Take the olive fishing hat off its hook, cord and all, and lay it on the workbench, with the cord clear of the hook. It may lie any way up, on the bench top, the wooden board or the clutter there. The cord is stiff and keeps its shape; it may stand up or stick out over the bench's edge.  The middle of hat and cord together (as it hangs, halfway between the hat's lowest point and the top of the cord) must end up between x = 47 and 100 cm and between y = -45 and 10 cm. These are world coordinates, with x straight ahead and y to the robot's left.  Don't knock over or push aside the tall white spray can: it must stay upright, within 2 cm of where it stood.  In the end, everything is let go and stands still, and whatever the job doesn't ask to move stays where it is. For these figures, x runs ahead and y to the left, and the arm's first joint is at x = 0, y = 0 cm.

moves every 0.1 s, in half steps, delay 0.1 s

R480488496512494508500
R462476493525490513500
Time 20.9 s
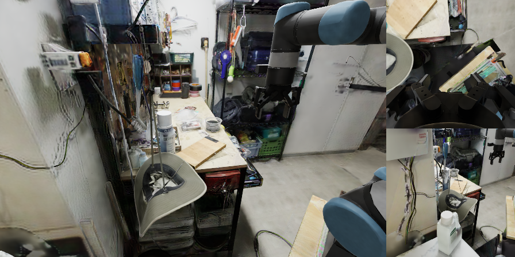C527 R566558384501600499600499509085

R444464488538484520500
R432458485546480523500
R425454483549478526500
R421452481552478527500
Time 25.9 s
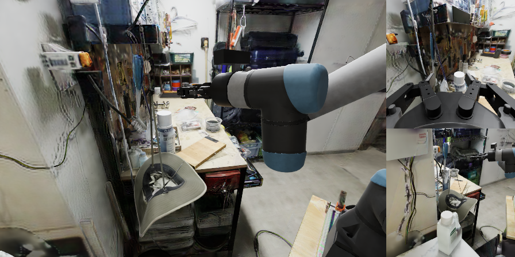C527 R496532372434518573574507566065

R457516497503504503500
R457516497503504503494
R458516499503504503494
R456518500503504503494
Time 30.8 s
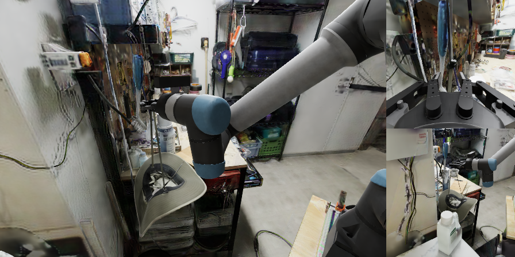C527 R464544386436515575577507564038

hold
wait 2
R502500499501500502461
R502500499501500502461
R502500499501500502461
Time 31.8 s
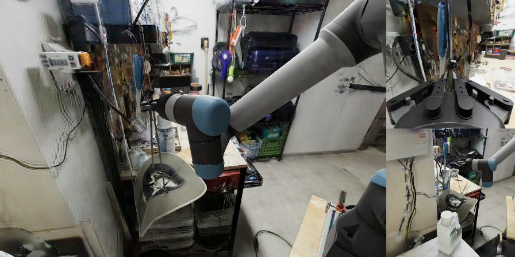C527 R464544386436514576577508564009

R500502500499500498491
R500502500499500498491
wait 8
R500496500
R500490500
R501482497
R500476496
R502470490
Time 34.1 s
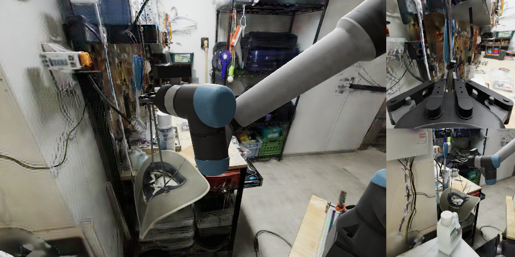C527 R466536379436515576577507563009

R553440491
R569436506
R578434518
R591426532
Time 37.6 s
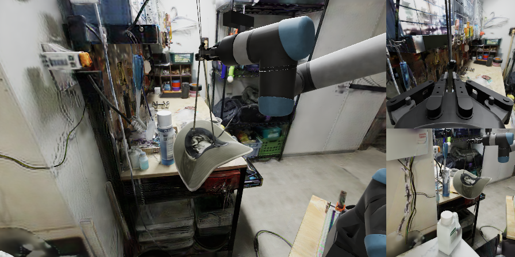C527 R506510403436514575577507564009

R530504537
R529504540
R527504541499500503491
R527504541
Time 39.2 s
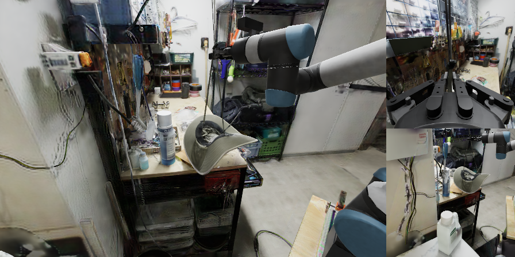C527 R518511422436514575576510564009

R519504546498500505491
R519504546
R519504548498500505491
R519504548498500505491
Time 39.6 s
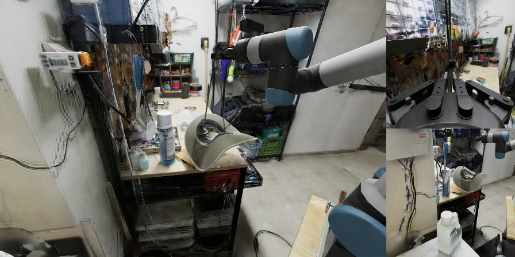C527 R520511428435513575576512564009

R519504548499500507491
R519504546498500505491
R517504547497500508491
R517504547497500508491
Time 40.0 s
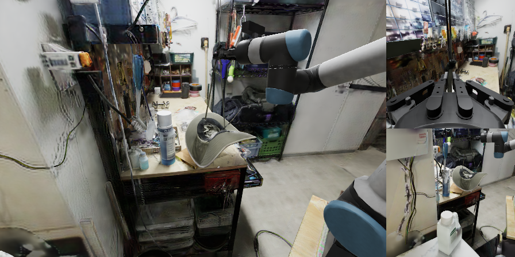C527 R523511433435512575576515563009

R517506547497500508491
R517506547497500508491
R518506549497500508491
R518506549497500508491
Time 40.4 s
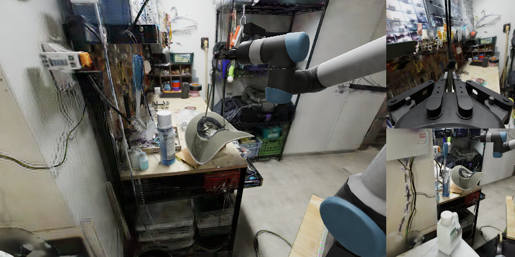C527 R525512438435511575575518563009

R517506547496500506491
R517508547496498506491
R515508548497498508491
R515510548497498508491
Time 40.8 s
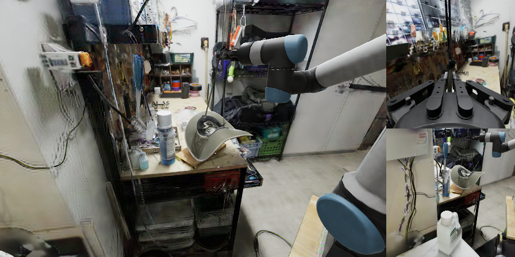C527 R527512444434510574575521563009

R515510548497500508491
R515510548497500508491
R515510548497500508491
R514510546497500508491
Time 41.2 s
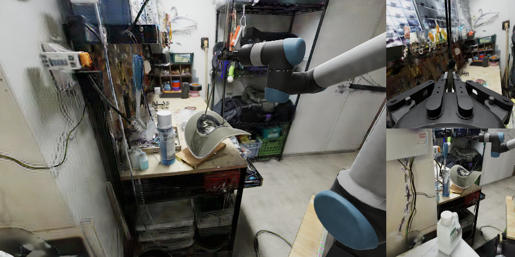C527 R528513449434509574574524563009

R512512547497500508491
R512514547497500508491
R511516548495500509491
R511518550496500511491
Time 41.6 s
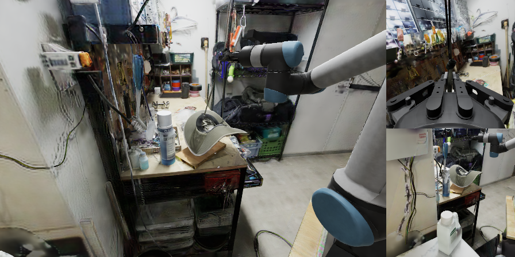C527 R530515455433508574573527563009

R511518550496500511491
R511518550496500511491
R510518546497500508491
R507520545497500508491
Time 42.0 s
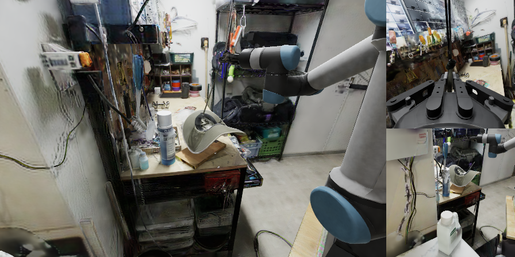C527 R531516460433506574572531562009

R504522544497498508491
R503526545497498508491
R501526546497498508491
R501528546497500508491
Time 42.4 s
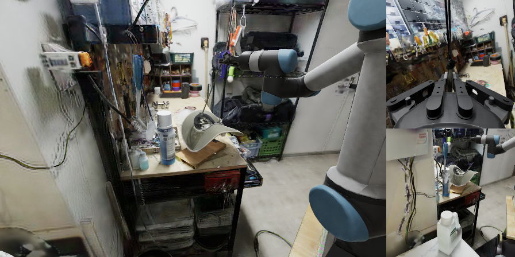C527 R532519465432505573570534563009

R500528544496500506491
R501526541496500506491
R501522532
R499522527
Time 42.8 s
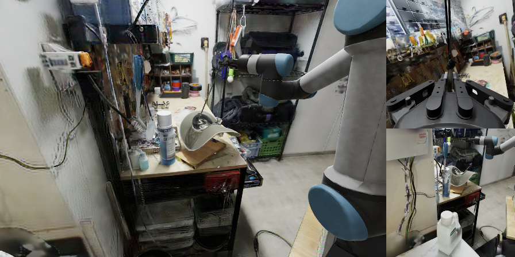C527 R532522470432504573569537562009

R498524521
R497526517
R496526515
R496526515
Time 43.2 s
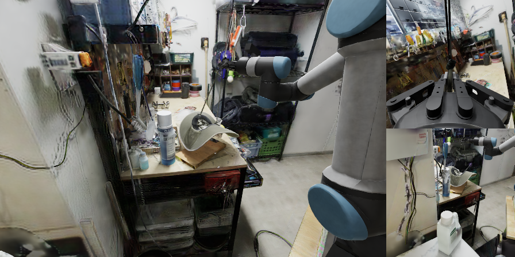C527 R532524472432504573569537562009

R495524513
R494522511
R494520511
R495518509
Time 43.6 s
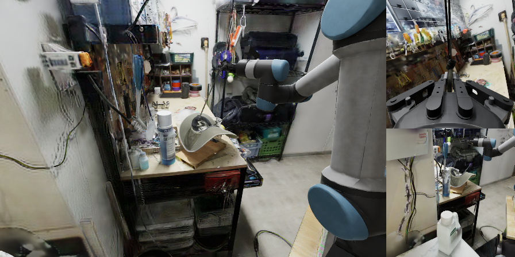C527 R531526474432504573569537562009

R494518507
R494516507
R494516507
R494514507499500503491
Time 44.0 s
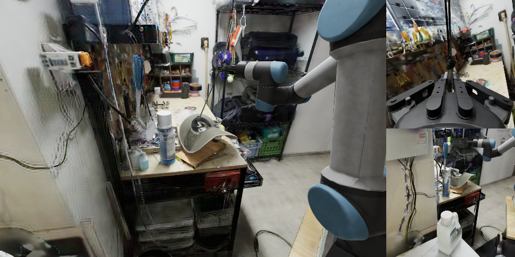C527 R531528474432504573569537562009

R495512504
R495512504
R495512504
R495512504
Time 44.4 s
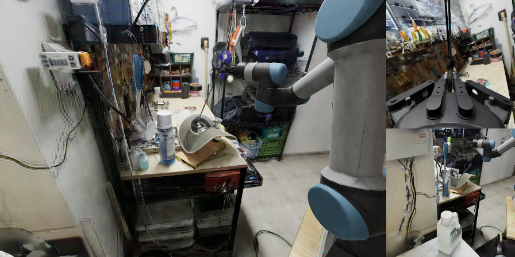C527 R531529475432504573569538562009

R495512504
R495510504
R495510504
R495510504
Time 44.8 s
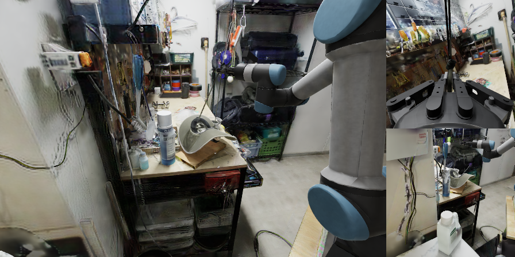C527 R531530476432504573569538562009

R495512504
R495512504
R495510502
R495508502
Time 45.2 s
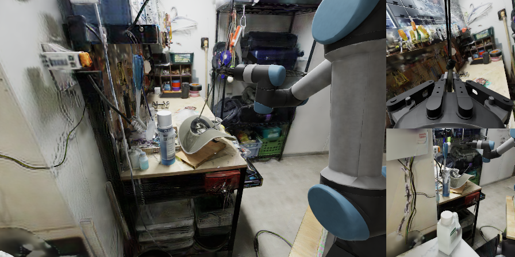C527 R531531476432504573569538562009

R496506502
R496504500
R496504500
R496504500
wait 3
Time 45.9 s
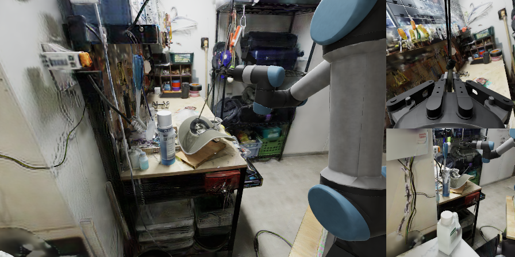C527 R530532476432504573569538562009

hold
R503500501
R503502501
R503504501
R502506499
R503508501
R503510501
R503510501
R502512499
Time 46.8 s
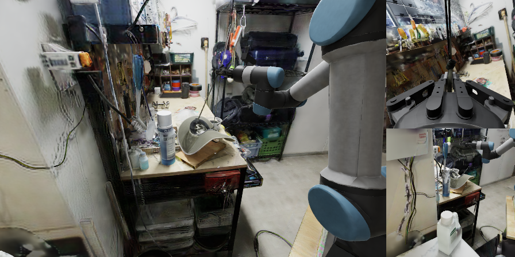C527 R530532476432503573569538562009

R500500500
hold
hold
hold
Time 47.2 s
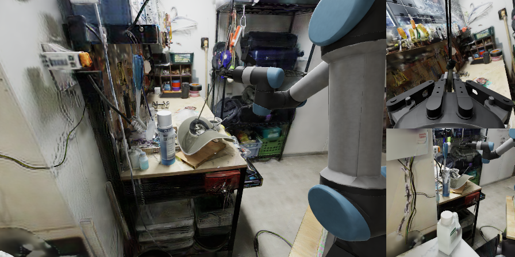C527 R530533476432503573569538562009

R500498500500500500540
R500498500500500500540
R500498500500500500540
R499498498502500499540
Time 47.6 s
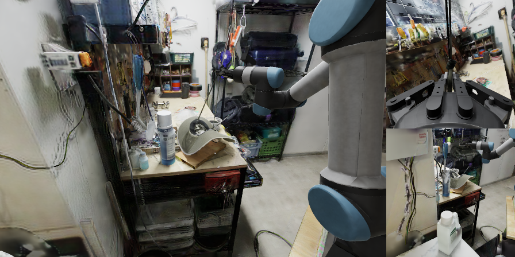C527 R530533476432504573569539562019

R499498498502500499540
R500498500502500499540
R500500500500500500538
R500500500500500500536
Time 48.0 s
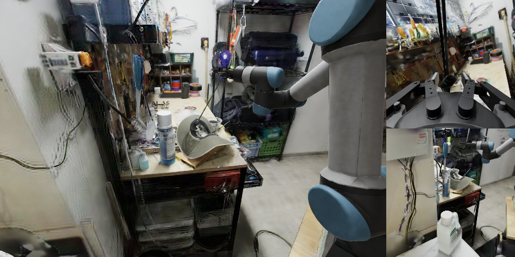C527 R530532476432504573569538562057

R500500500500500500528
R500500500500500500515
hold
hold
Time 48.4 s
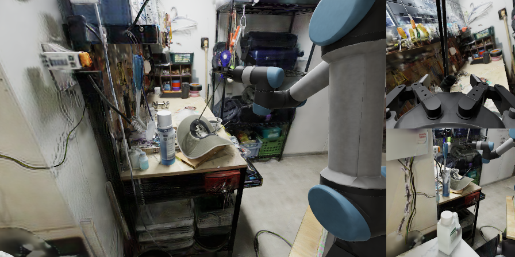C527 R530532476432504573569538562085

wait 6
R509498491
R516498482
R519498478
R525494473
R529492472
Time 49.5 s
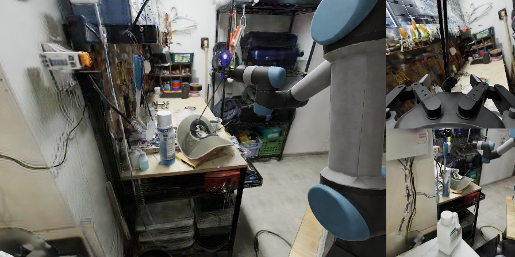C527 R531532474432503573569538562085

R533488470
R527492477
R533482470
R538474463
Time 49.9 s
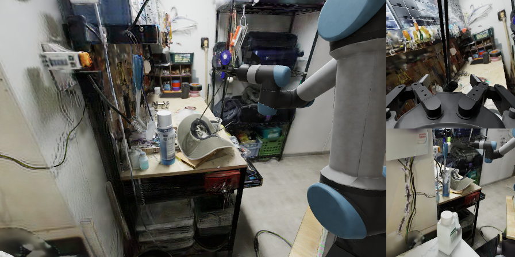C527 R534530471432503573569538562085

R550462451
R559454441
R567444430
R575436423
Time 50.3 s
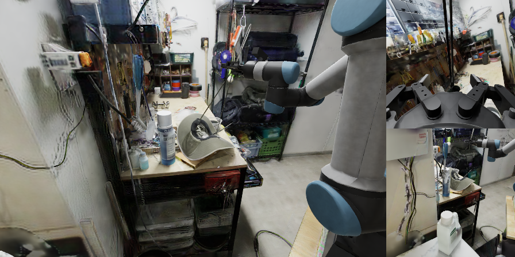C527 R540525465432503573569538562085

R575436423
R573438423
R565448434
R557456442
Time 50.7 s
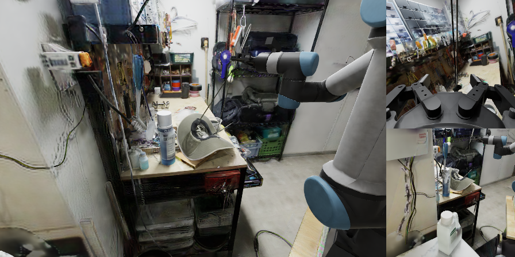C527 R548516456432503573569538562085

R541470460
R526484475
R516494486
R508500494
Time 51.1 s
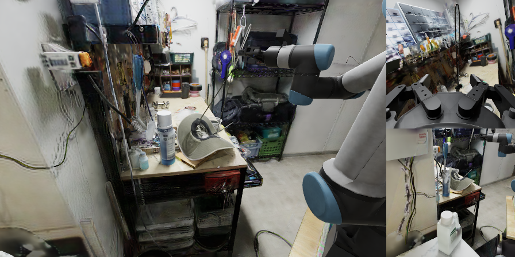C527 R553512451432503573569538562085

R505502498
R504504500
R503504501
R503504501
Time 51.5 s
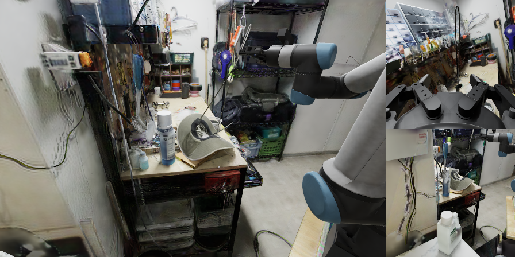C527 R553512450432503573569538562085

hold
hold
hold
hold
